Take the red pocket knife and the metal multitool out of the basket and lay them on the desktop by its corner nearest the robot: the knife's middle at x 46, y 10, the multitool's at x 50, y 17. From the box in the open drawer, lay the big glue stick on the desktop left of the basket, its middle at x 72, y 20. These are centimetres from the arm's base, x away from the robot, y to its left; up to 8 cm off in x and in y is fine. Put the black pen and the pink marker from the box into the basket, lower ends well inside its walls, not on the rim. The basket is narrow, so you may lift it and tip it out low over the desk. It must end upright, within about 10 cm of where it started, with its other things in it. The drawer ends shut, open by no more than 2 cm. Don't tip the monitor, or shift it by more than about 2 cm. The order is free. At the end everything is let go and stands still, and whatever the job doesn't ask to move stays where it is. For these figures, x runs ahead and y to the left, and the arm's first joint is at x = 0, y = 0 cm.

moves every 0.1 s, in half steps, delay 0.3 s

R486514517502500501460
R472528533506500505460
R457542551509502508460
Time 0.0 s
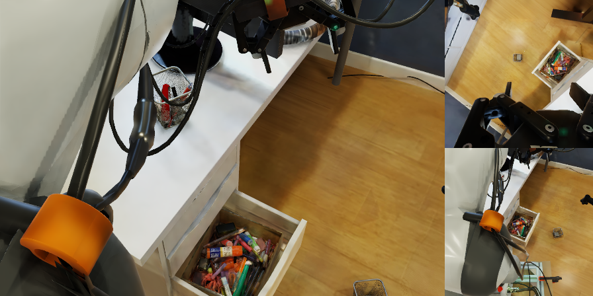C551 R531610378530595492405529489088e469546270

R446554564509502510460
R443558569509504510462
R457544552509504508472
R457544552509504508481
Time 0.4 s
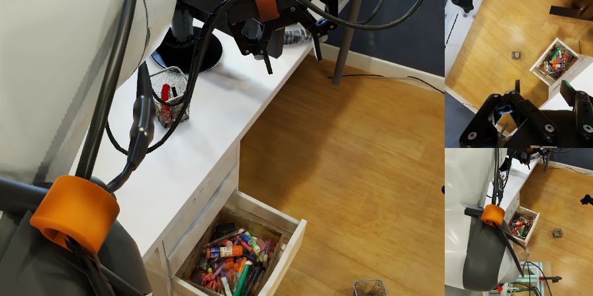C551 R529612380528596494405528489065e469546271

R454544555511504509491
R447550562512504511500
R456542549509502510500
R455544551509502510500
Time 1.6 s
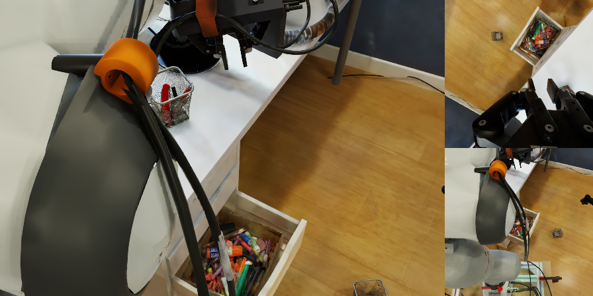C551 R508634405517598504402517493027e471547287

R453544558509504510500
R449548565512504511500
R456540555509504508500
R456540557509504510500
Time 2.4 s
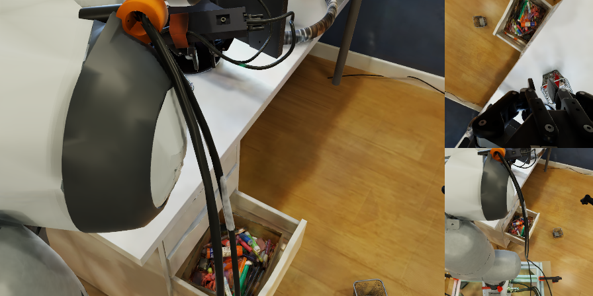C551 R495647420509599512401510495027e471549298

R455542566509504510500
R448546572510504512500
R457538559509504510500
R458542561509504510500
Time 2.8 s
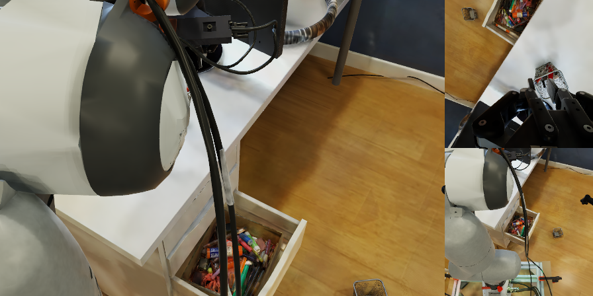C551 R488654427505599516400506496027e470551305

R456546563509504510500
R452550569510504512500
R459542558509504510500
R461550560507504510500
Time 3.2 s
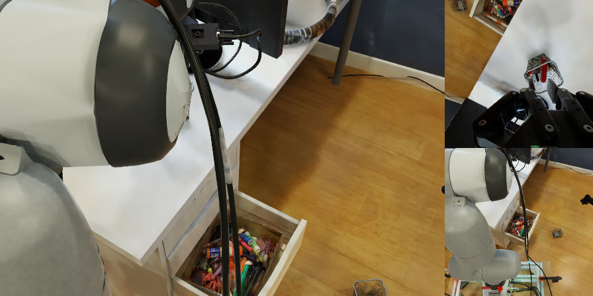C551 R481660435501598520400502497027e470553311

R461556560507504510500
R462558561509504510500
R467564558506504507500
R475562549504504505500
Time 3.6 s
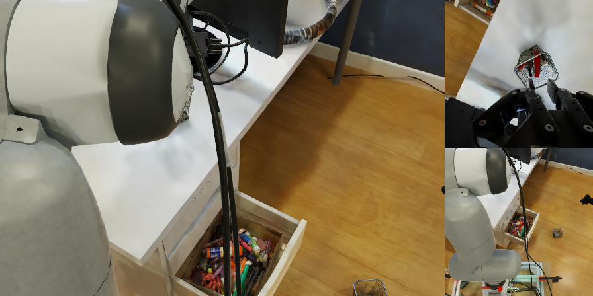C551 R475668442498597523400498498027e470557319

R481554541
R486544536
R488534531
R490522524
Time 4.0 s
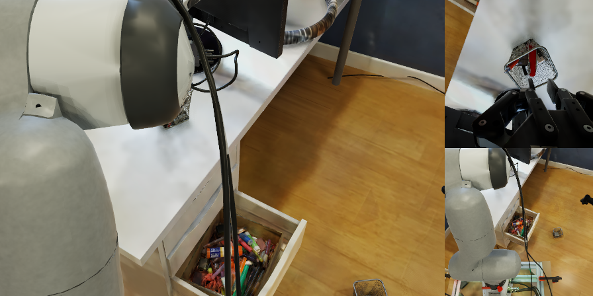C551 R471677448495597525400496498027e470562326

R492518521
R493516517
R493516517
R492518515
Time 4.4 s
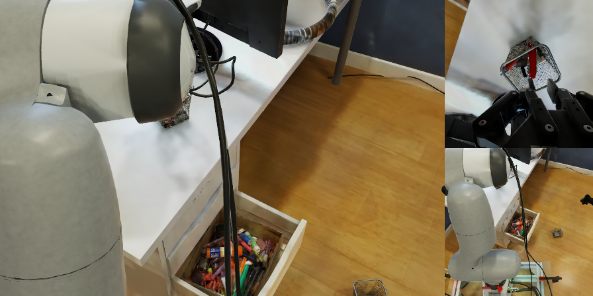C551 R470682451495597525400496498027e470565330

R492520515
R492518515
R494512514
R493506512
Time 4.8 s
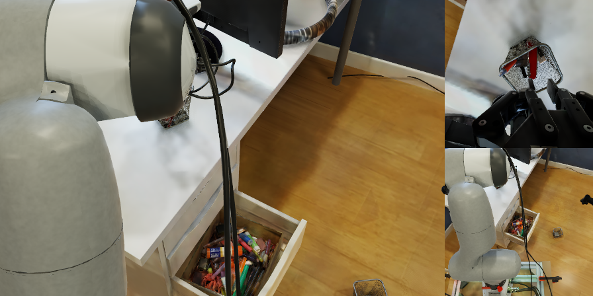C551 R470685452495597525400495498027e470567332

R495502510
R495500510
R494500508
R494500508
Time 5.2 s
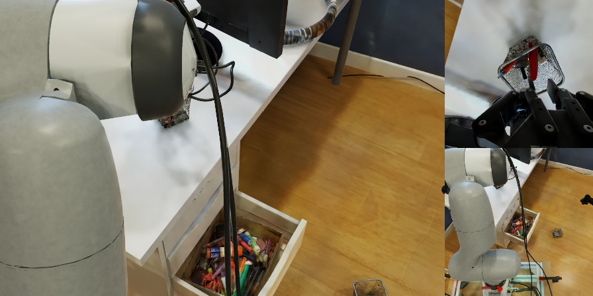C551 R470687453495597525400495498027e470568333

R494502508
R494502508
R494502508
R494500508
R494500508
R496500507
R495502506
R495502506
R497502505
R497502505
R497500505
R497500505
R497500505
R497500505
R497500505
R497500505
R497502503
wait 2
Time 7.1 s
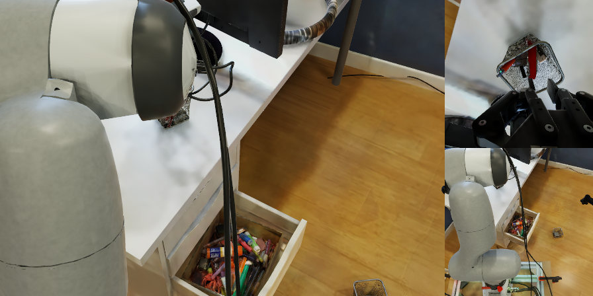C551 R469687454495596526400495499027e470568333

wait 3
R504522507
R508544512500504500500
R508562519
R508570519
R506558519
R505548517
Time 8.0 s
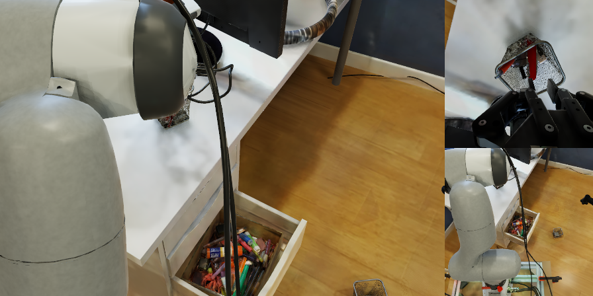C551 R469690455494596526400494500027e470570335

R503536516
R502524514
R502518512
R501516510
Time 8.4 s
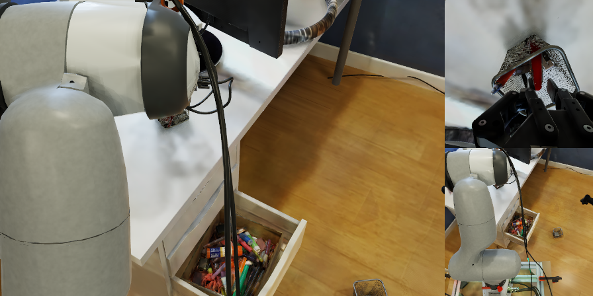C551 R470699456495596526400494501027e470575340

R500516508
R500518506
R502518506
R502518506
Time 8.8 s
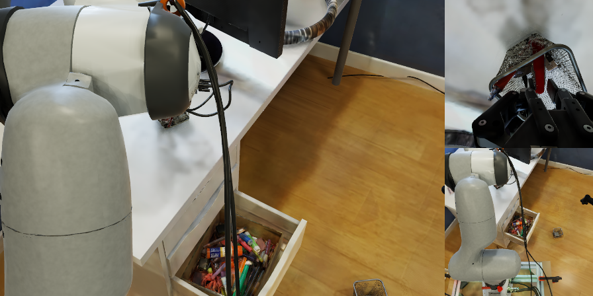C551 R470702458495596526400494501027e470577342

R502512506
R501508502
R500506500
R502506499
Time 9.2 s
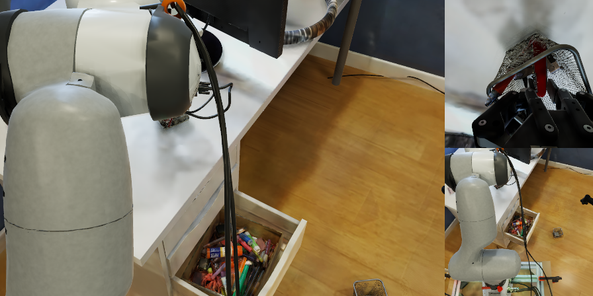C551 R470704459495596526400494501027e470579343

R502506499
R502506499
R502506499
R502506499
R502506499
R502506499
R502506499
R502506499
R502506499499500498474
R502506499499500498474
R502506499499500498477
R502504499499500498481
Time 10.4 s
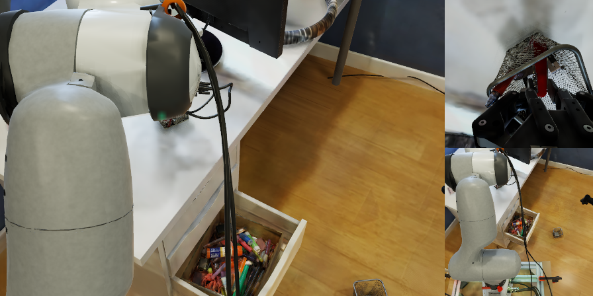C551 R470705459495596526400494501025e470579344

R502504499499500498481
R501504498500500500481
R501504498
R502504499
R501504498
R501504498
R501504498
R501504498
R501504498
R501504498
R503484495
R502464491
R502440487
R501418483
R502386479494502500490
R501366468487504500490
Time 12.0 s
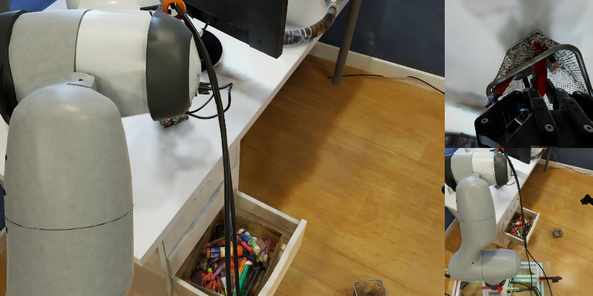C551 R469705459495596527400494501019e470579343

R499350446477508501490
R497344428471510500490
R493388406469512501490
R490436390469512501490
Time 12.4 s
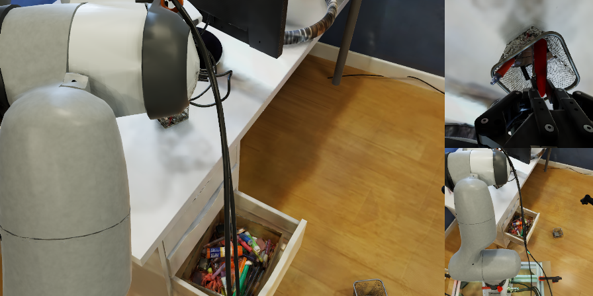C551 R469694460494597525400493503019e470575340

R489478380468512499490
R496496401477508499490
R495502399477508499490
R493502393477508499490
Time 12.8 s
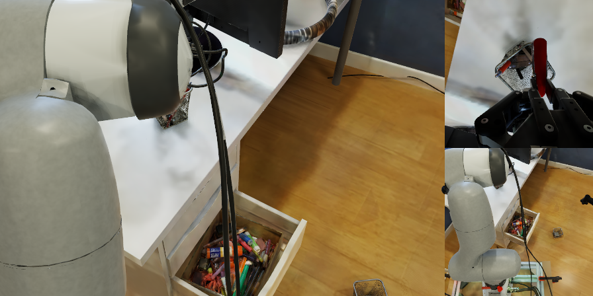C551 R467680452493599514401492509019e469568333

R490502382475508499490
R494490402481506499490
R492490398479508500490
R491492392477508501490
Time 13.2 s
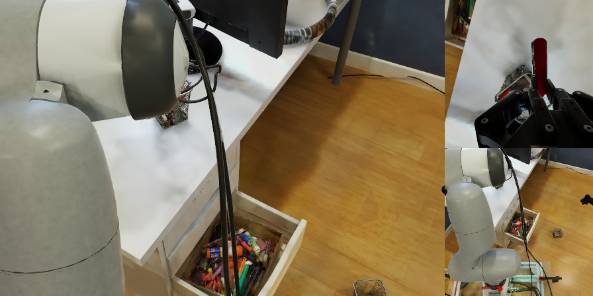C551 R465685441493600503401492514019e468566332

R486496383475510501490
R488490403482508501490
R488496403480510502490
R487502400478510502490
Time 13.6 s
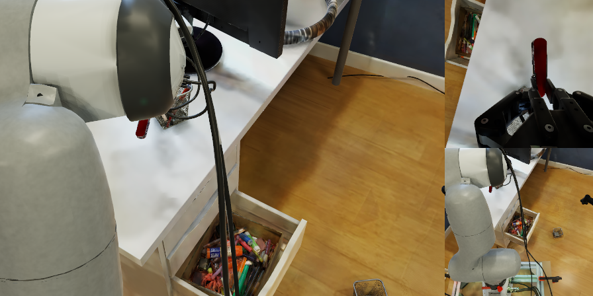C551 R463690429492599492402494519019e467565330

R484510390474512504490
R488500410478510502490
R488510418486506502490
R488522424492504500490
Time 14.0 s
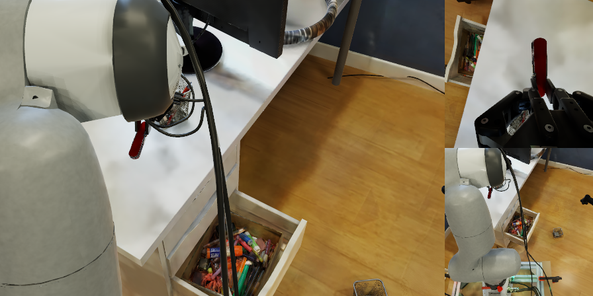C551 R461695418491598483403495524019e467564329

R487538422
R490528438
R491534450
R492534461
